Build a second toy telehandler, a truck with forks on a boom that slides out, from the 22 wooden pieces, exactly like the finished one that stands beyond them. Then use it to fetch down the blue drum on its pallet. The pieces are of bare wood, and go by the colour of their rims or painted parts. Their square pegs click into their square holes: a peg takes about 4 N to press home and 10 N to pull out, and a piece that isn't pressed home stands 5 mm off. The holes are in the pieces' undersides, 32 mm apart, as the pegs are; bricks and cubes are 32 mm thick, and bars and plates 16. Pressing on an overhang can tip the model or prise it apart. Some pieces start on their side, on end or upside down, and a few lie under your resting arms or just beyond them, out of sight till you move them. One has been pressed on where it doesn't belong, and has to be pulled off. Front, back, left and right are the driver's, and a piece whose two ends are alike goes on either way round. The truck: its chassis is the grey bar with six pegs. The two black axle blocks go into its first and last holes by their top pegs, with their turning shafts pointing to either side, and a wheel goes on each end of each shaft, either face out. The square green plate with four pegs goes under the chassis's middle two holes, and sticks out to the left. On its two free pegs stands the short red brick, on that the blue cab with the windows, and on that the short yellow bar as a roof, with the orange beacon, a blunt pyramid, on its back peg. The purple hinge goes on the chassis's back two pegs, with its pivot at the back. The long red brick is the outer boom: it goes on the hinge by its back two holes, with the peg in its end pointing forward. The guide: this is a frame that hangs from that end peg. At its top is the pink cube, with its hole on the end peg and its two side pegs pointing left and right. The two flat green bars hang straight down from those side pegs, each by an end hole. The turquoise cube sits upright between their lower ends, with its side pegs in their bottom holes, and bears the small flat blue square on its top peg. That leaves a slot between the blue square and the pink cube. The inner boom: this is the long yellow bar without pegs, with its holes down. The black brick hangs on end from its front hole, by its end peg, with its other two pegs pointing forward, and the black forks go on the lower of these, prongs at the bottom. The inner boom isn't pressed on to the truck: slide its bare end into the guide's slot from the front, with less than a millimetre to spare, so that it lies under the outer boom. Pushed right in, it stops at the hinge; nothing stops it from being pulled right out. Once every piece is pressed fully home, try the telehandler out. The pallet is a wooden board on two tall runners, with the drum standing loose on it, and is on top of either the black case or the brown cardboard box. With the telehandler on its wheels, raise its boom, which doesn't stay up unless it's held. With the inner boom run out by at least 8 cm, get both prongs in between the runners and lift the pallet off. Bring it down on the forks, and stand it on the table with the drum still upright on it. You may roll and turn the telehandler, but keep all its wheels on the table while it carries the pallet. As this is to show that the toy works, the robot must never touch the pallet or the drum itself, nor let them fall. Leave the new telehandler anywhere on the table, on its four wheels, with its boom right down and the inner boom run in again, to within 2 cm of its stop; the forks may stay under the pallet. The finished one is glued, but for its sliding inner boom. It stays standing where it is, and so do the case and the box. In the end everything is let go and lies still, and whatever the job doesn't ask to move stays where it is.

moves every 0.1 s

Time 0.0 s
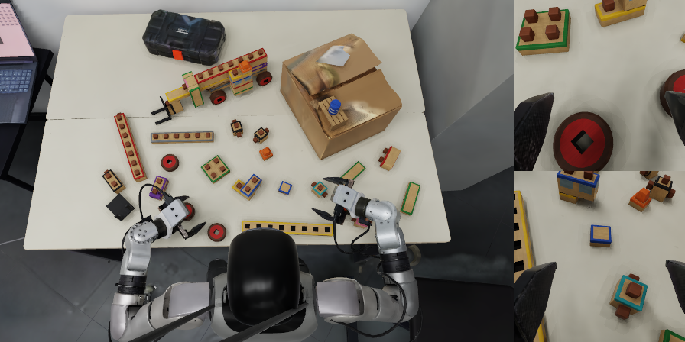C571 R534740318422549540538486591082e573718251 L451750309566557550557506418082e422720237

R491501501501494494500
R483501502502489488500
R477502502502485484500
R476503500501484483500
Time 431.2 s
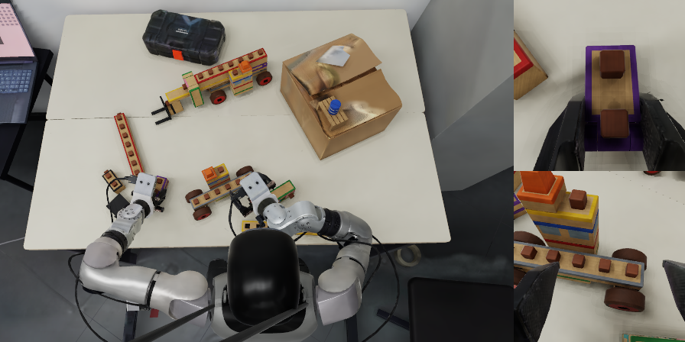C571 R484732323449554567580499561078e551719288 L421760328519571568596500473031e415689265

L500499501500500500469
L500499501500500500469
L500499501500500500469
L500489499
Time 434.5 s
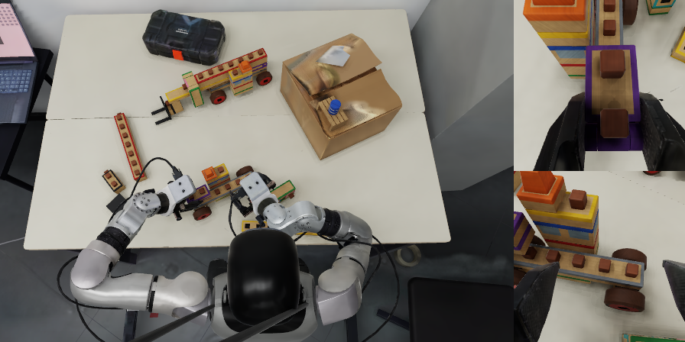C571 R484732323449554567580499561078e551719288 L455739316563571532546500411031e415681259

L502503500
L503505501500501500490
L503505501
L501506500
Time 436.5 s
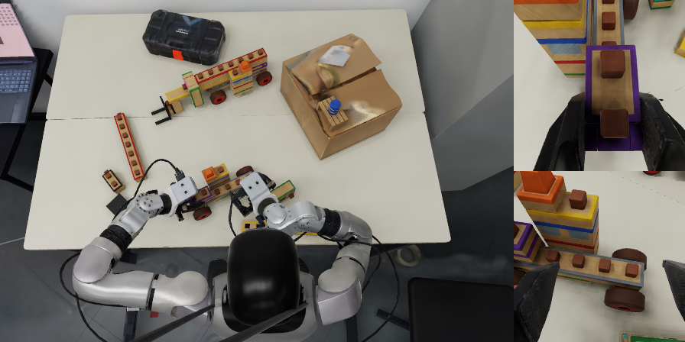C571 R484732323449554567580499561078e551719288 L455743316563571531544500410031e415682261

L500504500
L500505500
L500504500
L499504499
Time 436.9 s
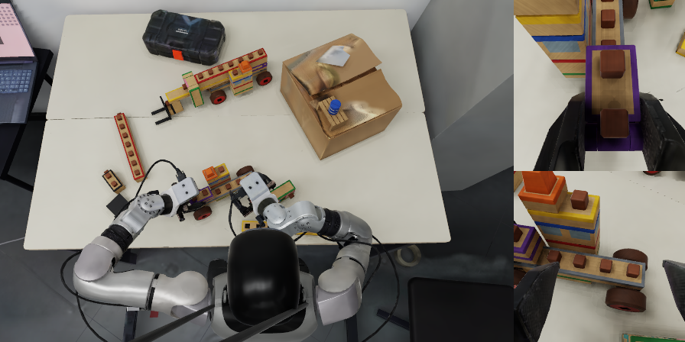C571 R484732323449554567580499561078e551719288 L456744316563571532544501410031e415683262

L499502499
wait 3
L498508497498500502490
L496516495496499503490
L496513496496499502490
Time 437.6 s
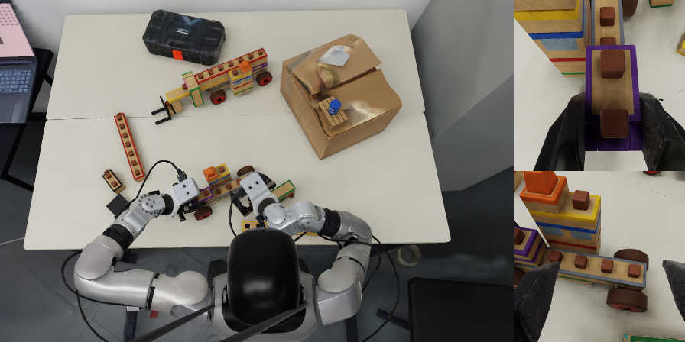C571 R484732323449554567580499561078e551719288 L456745316564570532544501410031e415683262

L492516492494499504490
L489520489492498505490
L489519489493498505490
L489517490493498505490
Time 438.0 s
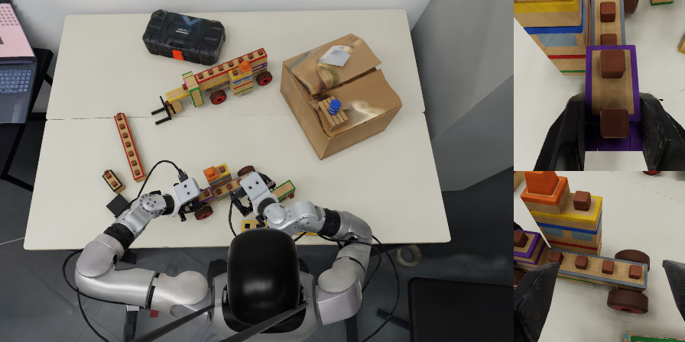C571 R484732323449554567580499561078e551719288 L457746316564571531543501410031e415684263

L490514490494498505490
L490514490494498505490
L490514490494498504490
L495506495497498502490
L499498500500499499490
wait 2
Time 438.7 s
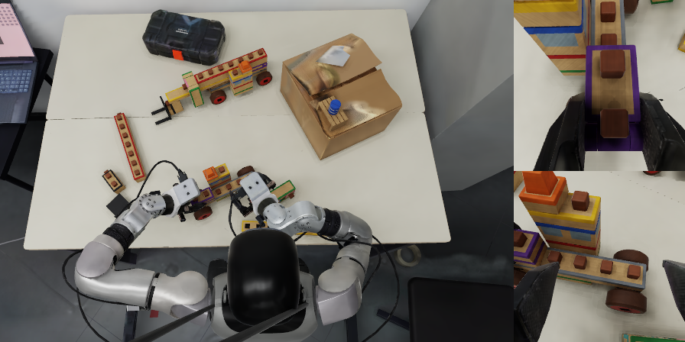C571 R484732323449554567580499561078e551719288 L456746316563571531543501410031e415684263

L498501499
L498501499
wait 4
L500501500499500501516
L500501500499500501516
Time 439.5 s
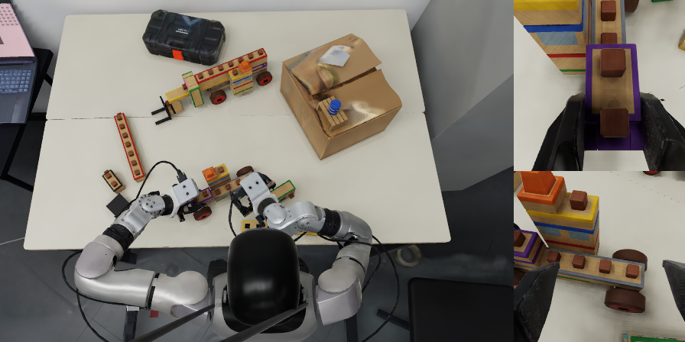C571 R484732323449554567580499561078e551719288 L455746316562572531544500410038e415684263

L500500500500500500514
L503497502
L503497501
L501498501
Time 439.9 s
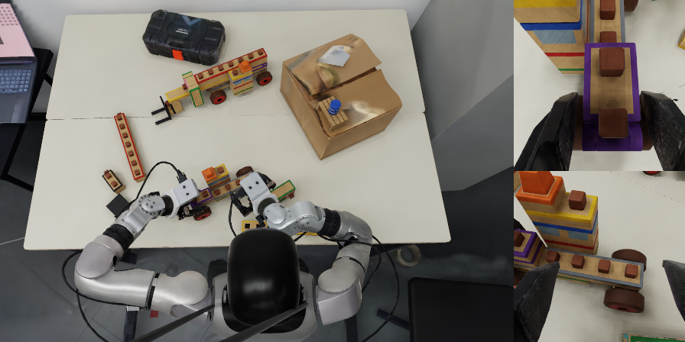C571 R484732323449554567580499561078e551719288 L455746315563571531544500410046e415684263

hold
L501488501
L502477501
L502465507502499500500
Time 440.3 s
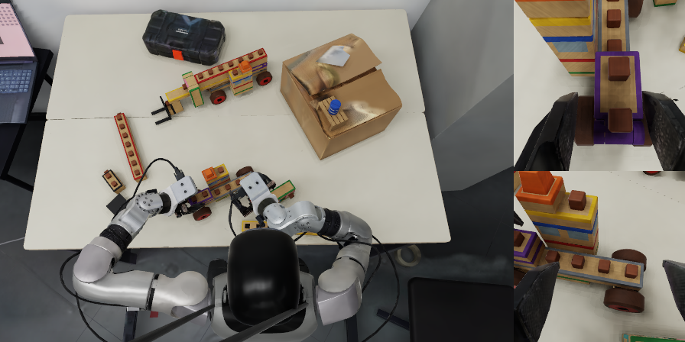C571 R484732323449554567580499561078e551719288 L455741317562571532545502411046e415682261

L504460512
L503453521503498501500
L502449527504497502500
L502448531505496502500
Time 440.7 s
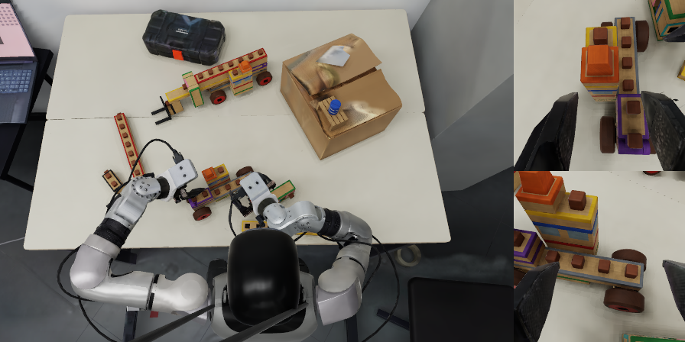C571 R484732323449554567580499561078e551719288 L457725324561571536545507411046e416679262

L501449534505494502500
L501448536506493502500
L500447537507492501500
L499448537508490501500
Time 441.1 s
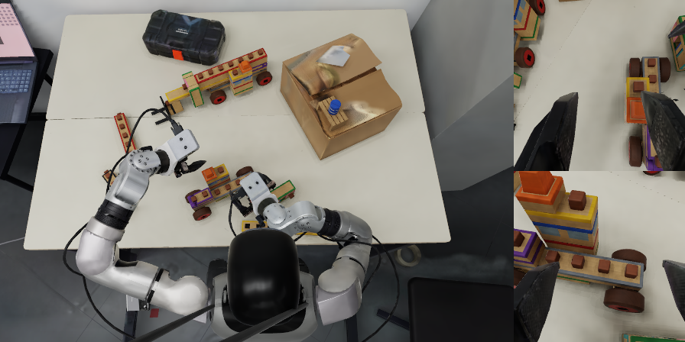C571 R484732323449554567580499561078e551719288 L459709335558569543549513414046e419677269

L497448538509489501500
L497447539509487500500
L495447540510485499500e523489527
L491451539510482497509e523490523
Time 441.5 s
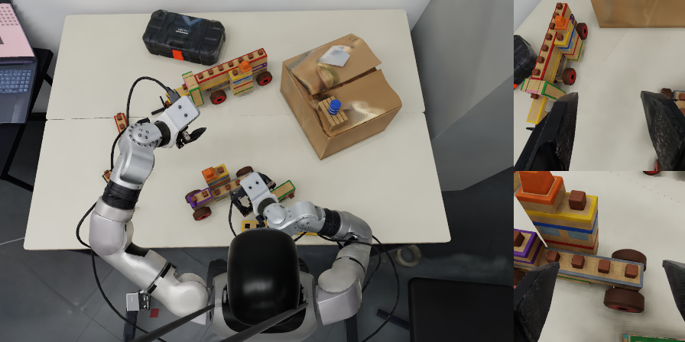C571 R484732323449554567580499561078e551719288 L460689350551563558560522423048e427672279

L487453538510480496509
L481461532509478495505
L477471528508477494500
L474485520506477494500
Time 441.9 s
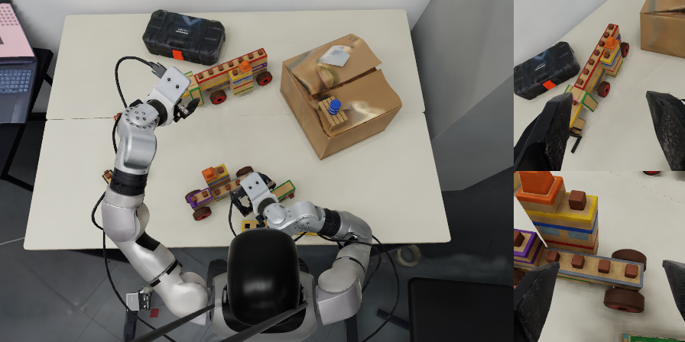C571 R484732323449554567580499561078e551719288 L455678361537554576579526444054e433669284

L474492514504478493500
L474504507502479493500
L470513504501478493500
L471520498500480494500
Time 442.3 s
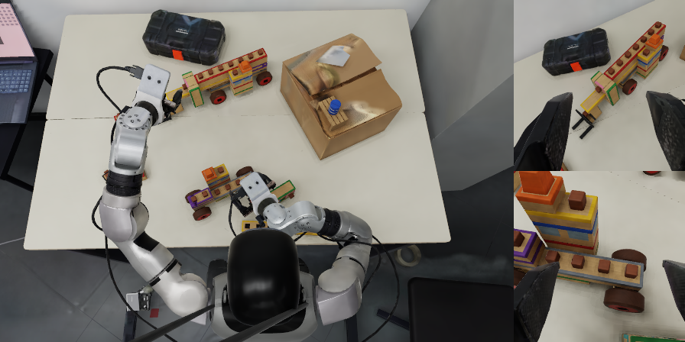C571 R484732323449554567580499561078e551719288 L442682365517551585593519470054e431673284

L476521495500483494500
L484514495500489495500
L487515493500490496500
L483519492500489496500
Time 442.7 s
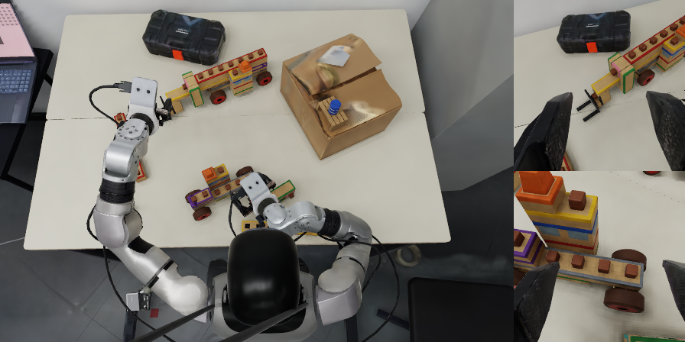C571 R484732323449554567580499561078e551719288 L434691362504552585598514486054e426679282

L481523491499488496500
L484520491500490496500e489520492
L484522490500490496500e489520491
L483522489500490496500
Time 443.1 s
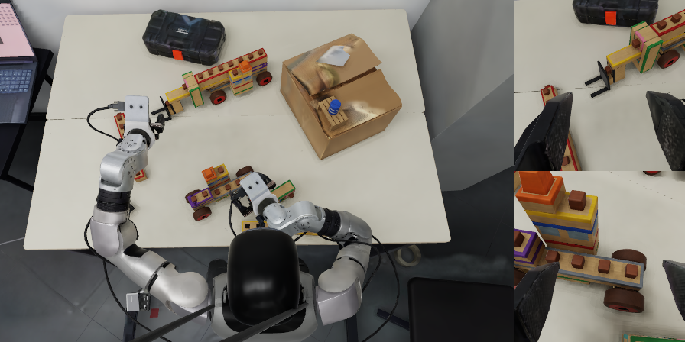C571 R484732323449554567580499561078e551719288 L426704358494557582600509501054e421686278

L485518489501490496500
L485521489500490496500
L485522488500491497500
L486523488500492497500
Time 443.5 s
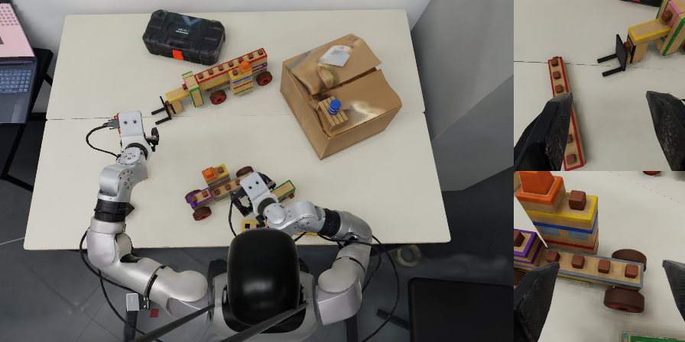C571 R484732323449554567580499561078e551719288 L419716353486561578599506513054e418691273

L486523488500492497500e494518488
L487523489500492497500e496520490
L486520489500492498500
L484519489501492499500
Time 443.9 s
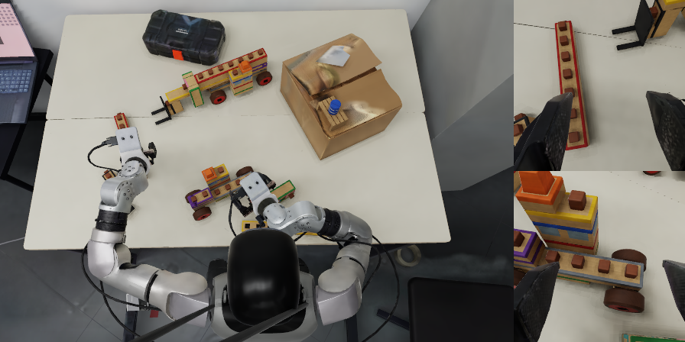C571 R484732323449554567580499561078e551719288 L414729347481565573597502523054e416697268

L486523489500492499500
L486524489500492499500
L488523489500493499500e499518490
L491524489500495498500e501520490
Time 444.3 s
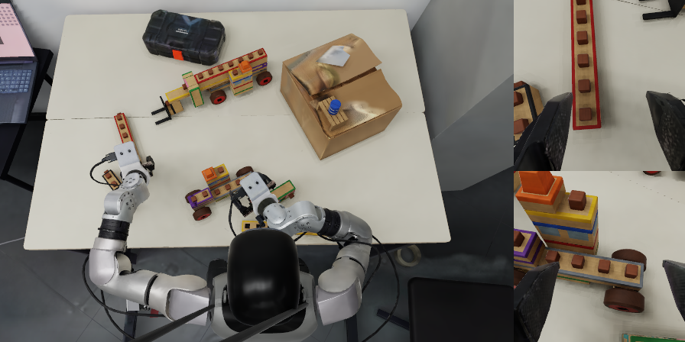C571 R484732323449554567580499561078e551719288 L410741341477569568595500532054e415702264

L492512494501497500500
L491506497502497502500
L494508497501497501500
L494511495
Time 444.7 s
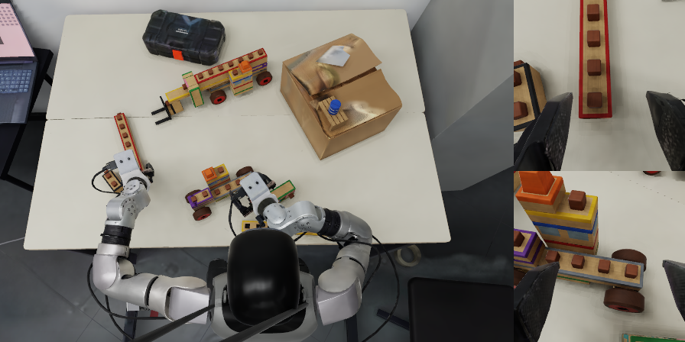C571 R484732323449554567580499561078e551719288 L408747338474570566593500536054e416706262

L494508496501498501500
L494506497e502510496
L496503499501499501500e502510498
L495502499
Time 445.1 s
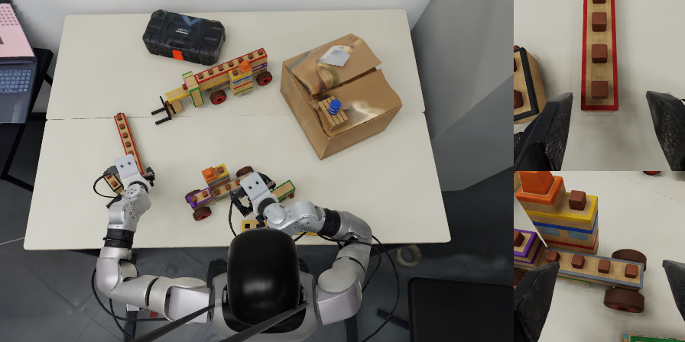C571 R484732323449554567580499561078e551719288 L407751336474571566592499538054e416709261

L494502498500499502500
L495504497
L496503498501499501500
L496500500
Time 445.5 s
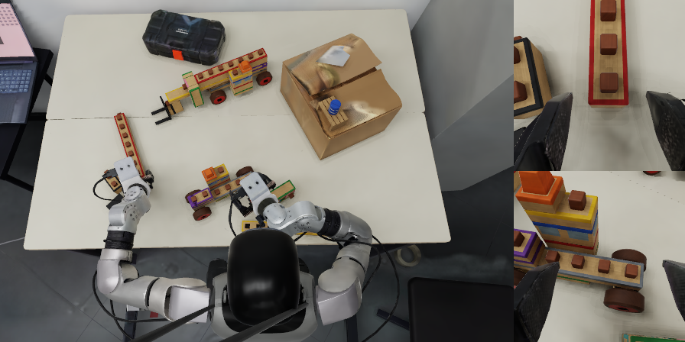C571 R484732323449554567580499561078e551719288 L406753335473572565592499539054e416710260

L497498501
L497497502
L498496502
L498497501
L499496501
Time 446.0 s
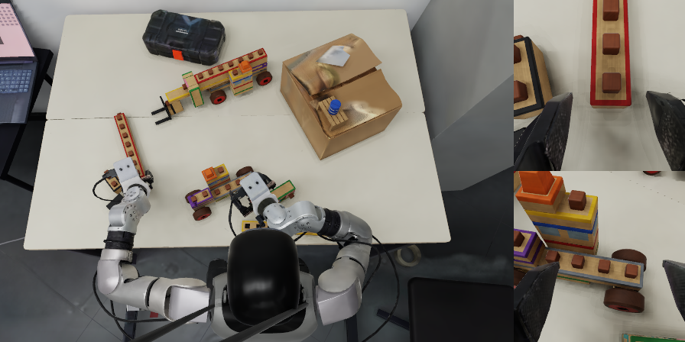C571 R484732323449554567580499561078e551719288 L406753335473571565592499540054e416711260

L499496501
L500497501
hold
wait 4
L497506505
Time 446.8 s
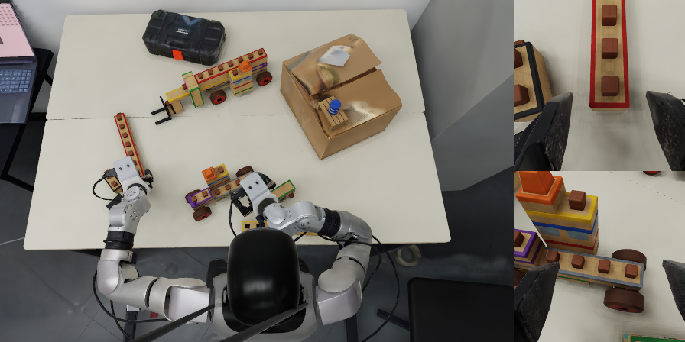C571 R484732323449554567580499561078e551719288 L406753336473570566592499539054e417711260

L495512510
L494516512
L494518510
L494515509
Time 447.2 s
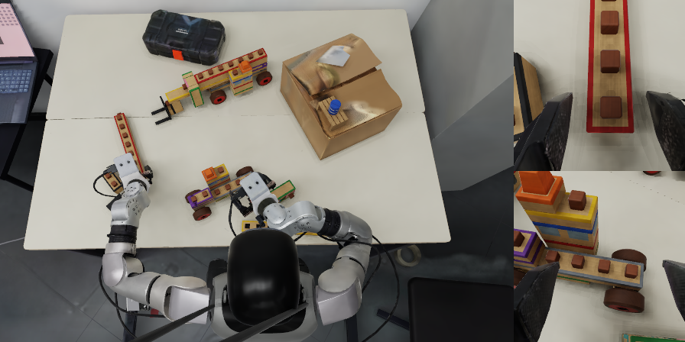C571 R484732323449554567580499561078e551719288 L404756340473570566592499539054e418712264

L495513507
L497510504
L499508503
L501505502499500500460
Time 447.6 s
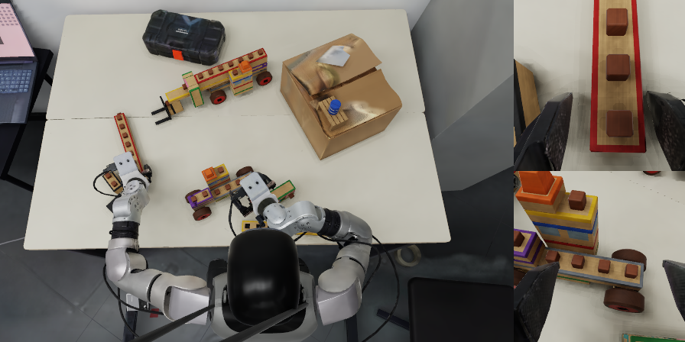C571 R484732323449554567580499561078e551719288 L402759341472570565592500540048e419713266

L502504502499500500460
L502503501499500500460
L502503500499500500469
L502503500499501500469
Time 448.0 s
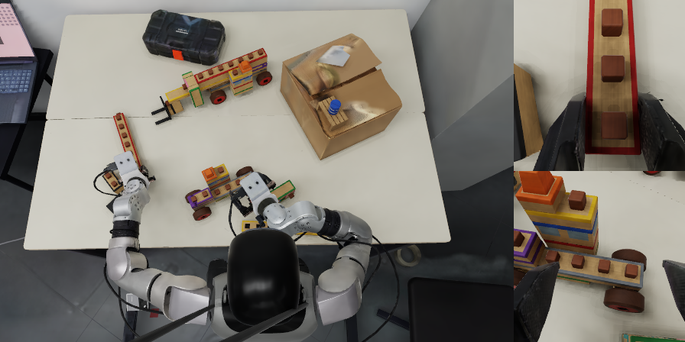C571 R484732323449554567580499561078e552719288 L403759342472570566592500539031e420713267

L502503500499501500469
R513496505500496502500 L503494498
R526492510500491504500 L503484496
R524490510501492503500 L504484496
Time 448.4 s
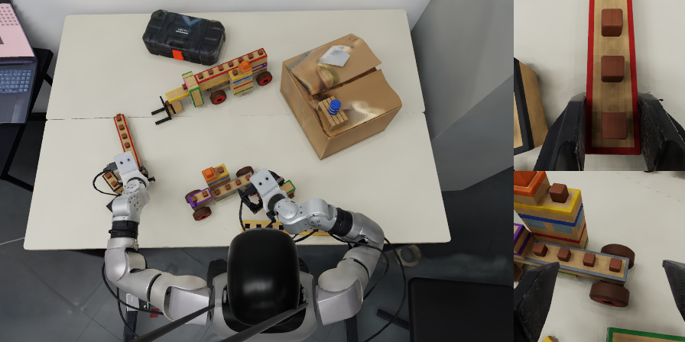C571 R491732325446554564577501564078e558716285 L403757340471571564592502539031e419712266

R519488505502491502500 L506473498503502498490
R520490500501490501500 L508464497504504498490
R528491501501491499500 L511457495504506498490
R525490497500491499500 L516456497505508498490
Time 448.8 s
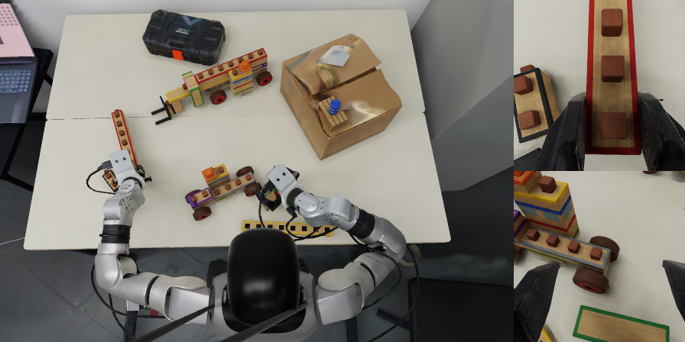C571 R499730326439554557569501572078e568710280 L404747338474570566594501535031e416707263

R525490494500491497500 L518456497505509497490
R526491492500491496500 L519456497506510497490
R517494495500494498500 L519455497506511497490e496488492
R507495499 L521456497506512497490e497491494
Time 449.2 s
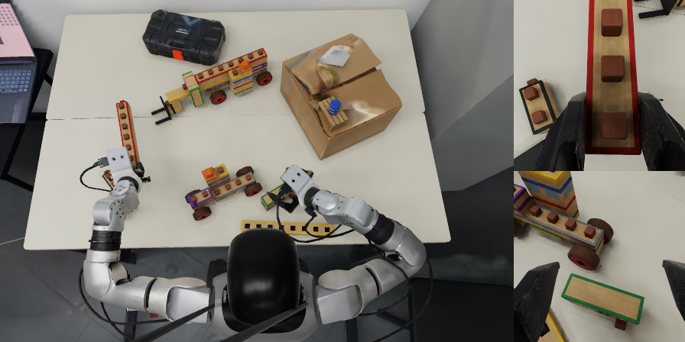C571 R506728323435557551562500578078e574704275 L409733337483568572597499524031e414701259

R501496502 L520455497506512498490
R502498503 L520456494505512499490
R502498503 L522456493505513498490
R503498504 L524458493505513497490e499490499
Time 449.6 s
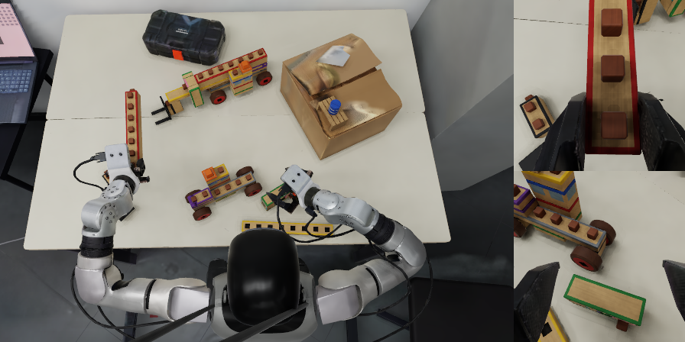C571 R506728323435557550561501579078e574704275 L415721335493565576599498512031e413696257

R502499503 L525459492505514498490e500492501
R502499503 L526460491505515498490
L524463490504515499490
L527464489504517499490
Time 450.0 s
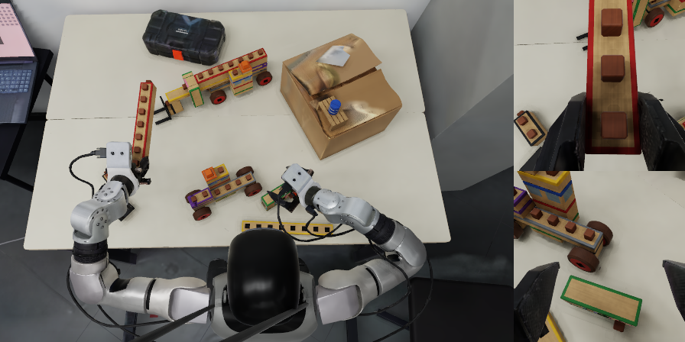C571 R506727324435557551562500579078e574703275 L424707332508561579600496492031e413692257

L529466488504518499490
L524473489503515499490
L525477488503516500490e502484493
L528478486502518500490e502483492
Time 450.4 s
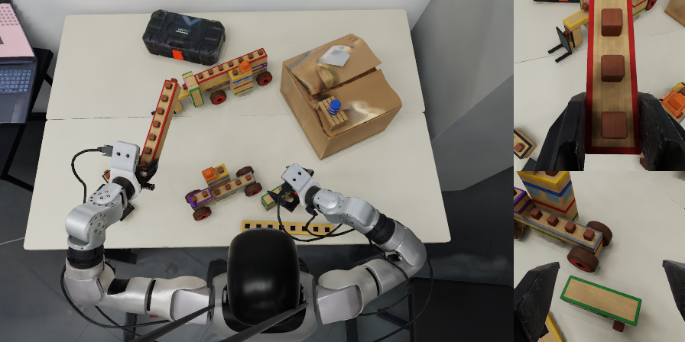C571 R506727324435557551562500578078e574703275 L433699327525560576596496472031e413687257

L530480484503521501490
L532483485503522501490
L528498484501522503490
L526505484500522503490
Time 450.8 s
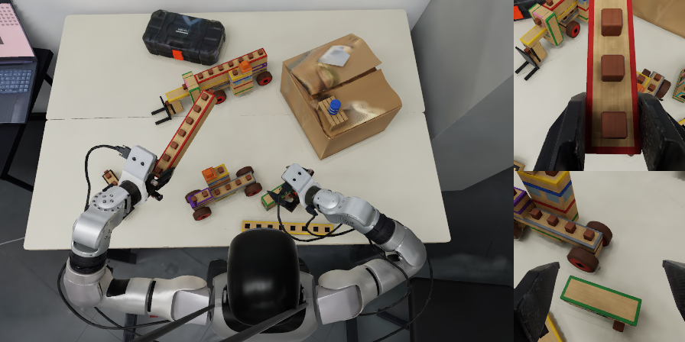C571 R506727324435557551562500578078e574703275 L445695322544559567584498446031e414685256

L523515485499521504490e498509498
L521520486499521505490e498508495
L519527489499520505490
L517527492501520504490
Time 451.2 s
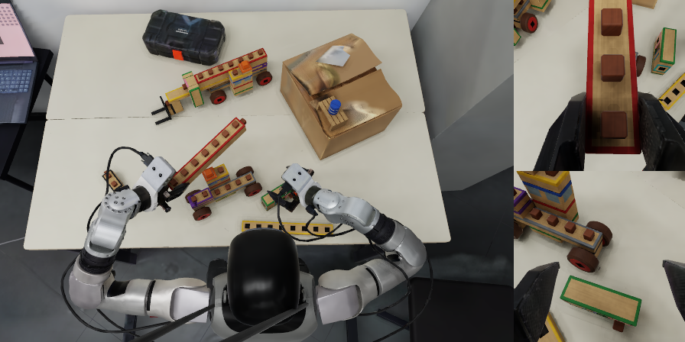C571 R506727324435557551562500578078e574703275 L452704316556564552568499427031e413689255

L512524494501514503490
L508528496500512504490
L507532497499512504490
L506535498498512504490
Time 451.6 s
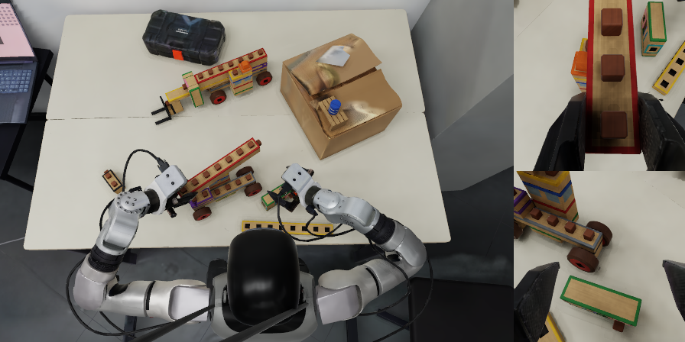C571 R506727324435557551562500578078e574703275 L455715314561568542556500417031e413694255

L505524499499509503490
L503520500500506502490
L502519501500505501490
L502519502499504501490
